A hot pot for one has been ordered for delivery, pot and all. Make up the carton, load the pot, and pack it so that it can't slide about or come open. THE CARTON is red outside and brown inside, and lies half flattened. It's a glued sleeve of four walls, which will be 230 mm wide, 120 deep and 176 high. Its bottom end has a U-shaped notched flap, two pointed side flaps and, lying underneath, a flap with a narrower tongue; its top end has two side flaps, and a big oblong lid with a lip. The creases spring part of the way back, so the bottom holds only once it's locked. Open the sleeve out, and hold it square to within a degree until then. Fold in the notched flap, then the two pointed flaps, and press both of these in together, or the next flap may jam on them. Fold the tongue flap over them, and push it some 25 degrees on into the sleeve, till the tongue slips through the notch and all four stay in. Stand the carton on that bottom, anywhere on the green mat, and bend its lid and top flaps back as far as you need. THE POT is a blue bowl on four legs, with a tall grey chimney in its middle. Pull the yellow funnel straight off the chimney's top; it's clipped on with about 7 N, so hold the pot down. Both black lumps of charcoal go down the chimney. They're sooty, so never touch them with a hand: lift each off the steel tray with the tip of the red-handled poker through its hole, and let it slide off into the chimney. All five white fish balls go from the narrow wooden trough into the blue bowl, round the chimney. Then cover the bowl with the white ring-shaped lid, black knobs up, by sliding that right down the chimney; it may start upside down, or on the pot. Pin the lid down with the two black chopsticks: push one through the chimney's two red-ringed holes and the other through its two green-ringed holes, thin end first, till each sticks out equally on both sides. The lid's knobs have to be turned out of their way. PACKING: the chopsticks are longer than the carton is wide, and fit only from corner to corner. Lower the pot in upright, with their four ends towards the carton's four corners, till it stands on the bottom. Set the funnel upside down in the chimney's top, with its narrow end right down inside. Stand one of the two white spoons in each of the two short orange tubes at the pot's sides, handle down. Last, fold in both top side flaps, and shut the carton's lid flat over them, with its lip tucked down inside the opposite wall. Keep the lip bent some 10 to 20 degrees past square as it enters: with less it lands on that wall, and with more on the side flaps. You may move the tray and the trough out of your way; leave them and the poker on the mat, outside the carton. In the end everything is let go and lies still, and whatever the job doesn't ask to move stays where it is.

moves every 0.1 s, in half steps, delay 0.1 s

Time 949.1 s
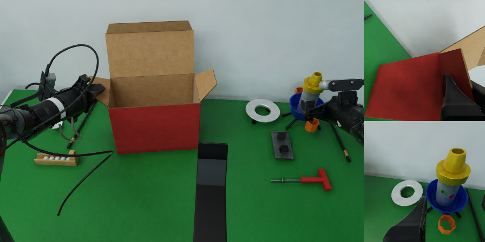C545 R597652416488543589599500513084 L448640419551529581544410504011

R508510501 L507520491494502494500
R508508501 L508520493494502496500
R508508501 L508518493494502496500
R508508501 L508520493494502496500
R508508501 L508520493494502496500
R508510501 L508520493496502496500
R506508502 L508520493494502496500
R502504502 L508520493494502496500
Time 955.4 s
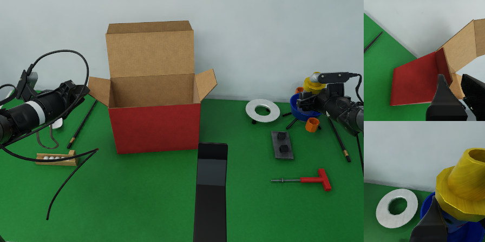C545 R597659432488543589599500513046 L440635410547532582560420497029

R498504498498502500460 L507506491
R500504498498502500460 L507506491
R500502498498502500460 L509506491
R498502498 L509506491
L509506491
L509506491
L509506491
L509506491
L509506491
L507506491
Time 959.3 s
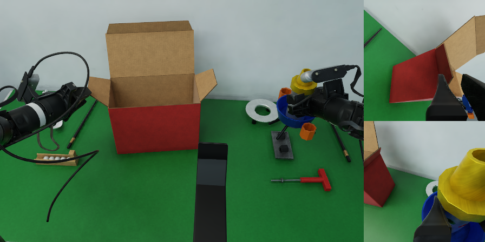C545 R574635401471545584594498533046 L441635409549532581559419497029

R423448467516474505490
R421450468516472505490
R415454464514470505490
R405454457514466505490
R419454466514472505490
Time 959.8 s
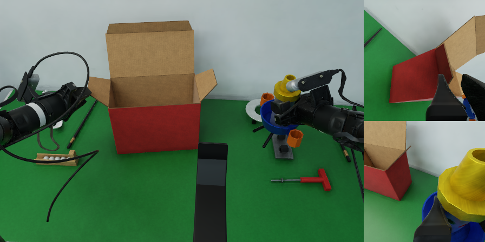C545 R563633395461544581589497545046 L441635409549532581559419497029

R419458464514470505490 L506504494505498508500
R415464462512468505490 L509506487509494517500
R405466457512466505490 L511510485512492525500
R421462466513472507490 L502508494510492521500
R421464464511470507490 L500506494510492521500
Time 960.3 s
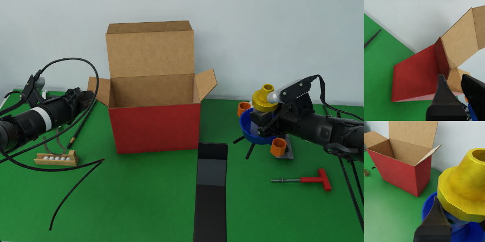C545 R548634387447543573580496560046 L444636406545533583566425493029

R415466462511468507490 L501506492510492523500
R407470457509464507490 L505506490512492527500
R421468464509470507490 L500504494508492522500
R421472464507468510490 L500504494508492524500
R415480460507468508490 L501504492508494525500
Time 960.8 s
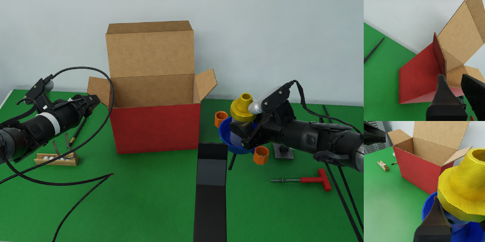C545 R537634381437543565571497570046 L446636404538533586577436490029

R404486455505462508490 L505504488508494529500
R421486464504468506490 L499502492506496522500
R421488466503470508490 L499502492504496524506
R415490466503468508490 L503502492504496526506
R403494463503464508490 L507500487506498530500
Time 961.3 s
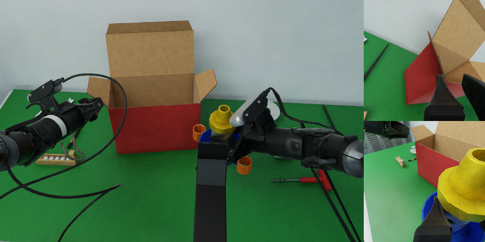C545 R524639375428546552558498581046 L448636402532535588586451488034

R422482474505470510490 L501502492504498522500
R418478478505470512490 L501502492504498524500
R410478480505470512490 L505500490502500526500
R398484477503466512490 L507500487502500530500
R418478480503472512490 L503500490502500522500
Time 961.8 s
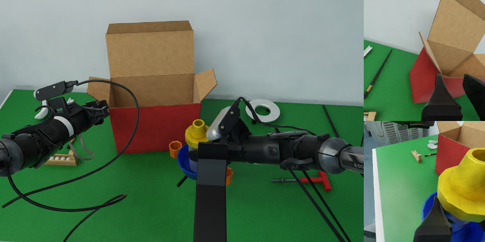C545 R510644371422549539544500590046 L450635399528537589593467485035

R429490485505476514490 L507500487500502528500
R435506489505478514490 L513498483498506534500
R445522492507482514490 L520498478497510542505
R460526495507486514490 L522494478497512544505
R472508496507490516490 L526496476493518543500
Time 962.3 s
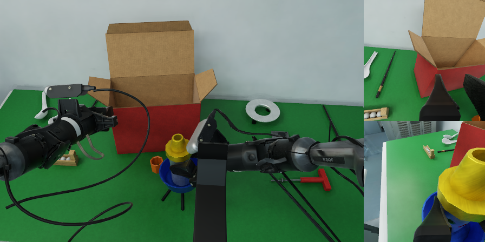C545 R502654370419550531536501593046 L454635395524543587597489478039

R476492496507490516490 L528500474489520541500
R476480496505492516490 L530504472487524537500
R476476496507492518490 L530506472485528535500
R478478496505492518490 L534508467484532529505
R477482494505492516490 L539508463482536523505
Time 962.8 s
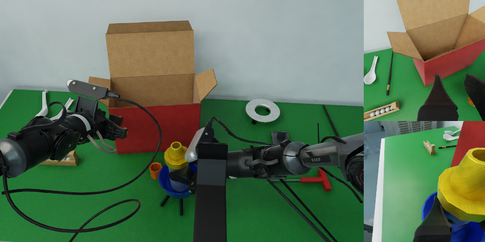C545 R502658370418549531536500593046 L460636389525557578592512462041

R480494495505492514490 L547508458481542519500
R482504495505492512490 L547506458481542517500
R483502493505492510490 L549504458483546513500
R487500493505494508490 L549506458485546509500
R489500493502494506490 L549506458486548503500
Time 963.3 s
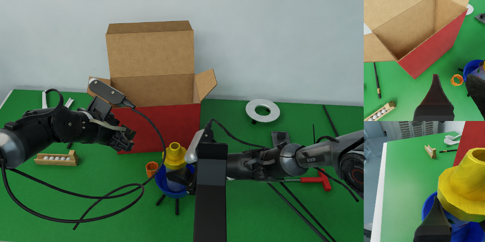C545 R500659371416545531535500594046 L470637381539568561575515435044

R489500493502494506490 L547506458486548501500
R489500493502494504490 L547502460490548495506
R489500493502494504490 L545498463491546493506
R489500493502494504490 L534498473495534492500
R489500493502494504490 L530494478497530490500
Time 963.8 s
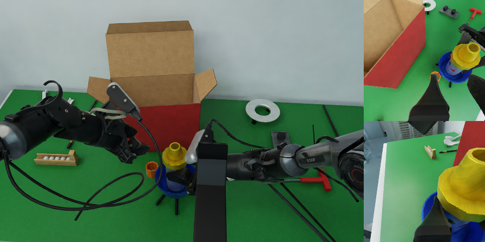C545 R500659371416545531535500594046 L478637374556571544553510416049

R491500493502494504490 L527494482497526490500
R491500493502494504490 L527494482497526488500
R489500493502494504490 L521494486497520490500
R489500493502494504490 L517492489497518490500
R489500493502494504490 L517492491499518490500
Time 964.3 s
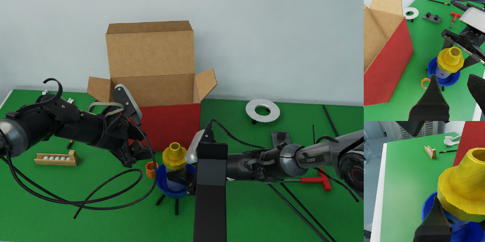C545 R500659371416545531535500594046 L483636370566567534540508409049

R489500493502494504490 L517492491499520488500
R489500493502494504490 L519490491499520486500
R491500493500494504490 L519490489499518486500
R494500494 L514492493499512490500
R496500496 L508496495498508494500
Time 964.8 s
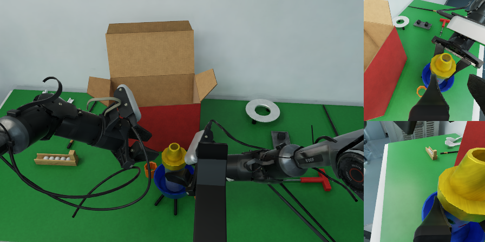C545 R500659370415543531534500594046 L486635369574562528530507405049

R496500496 L504500498496504496500
R496500496 L504500498496504496500
R496498496 L504500500496502496500
R496498496 L504500500
R496500496
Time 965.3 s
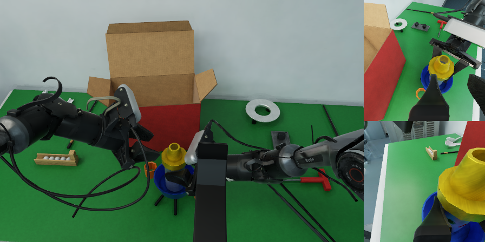C545 R500659370415543530534500594046 L486635368574561527529507405049

R496500496
R496498496
R496498496
R496500496
R496500496
R496498496
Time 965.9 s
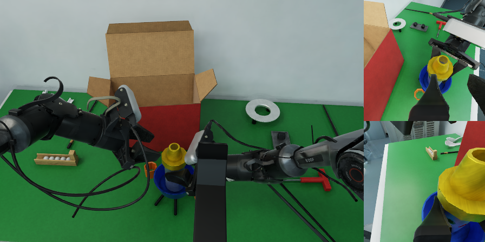C545 R500659370415543530534500594046 L486635368575561525529505404049

R496500496
R496500496
R496500496
R496498496
R496498496
R496500496
R496498496
R496498496
R498498496
R498498496
R496500496
R496498498
R498498498 L517514507
R496498496 L533526514
R496498496 L529524514
R496498496 L529524516
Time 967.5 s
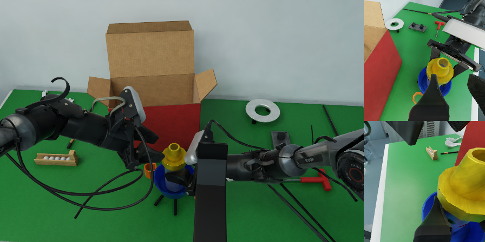C545 R500659370415543530534500594046 L490638369575561525528504404049

R498498496 L529522514
R498500496 L527520510
R498498498 L523518508
R498498498 L521516509
L519514507
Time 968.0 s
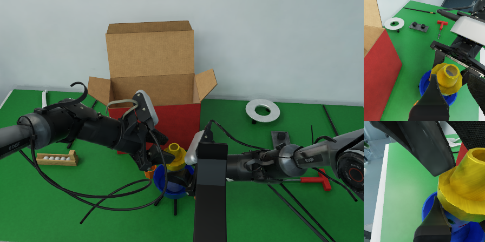C545 R500659370415543530533500594046 L494642371575561525529504404049

L512510505
L512508505
L512508505
L514510505
L516510505
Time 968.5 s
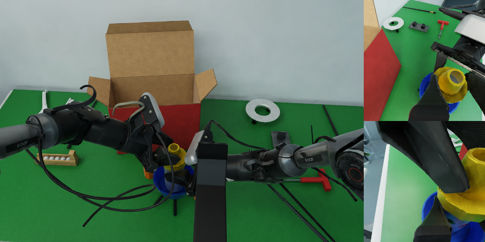C545 R499659370415543529533500595046 L497644372575561525529504404049

L512508505
L506504504502500500460
L502500504502500500460
L502500502502500502465
L502500502502500502466
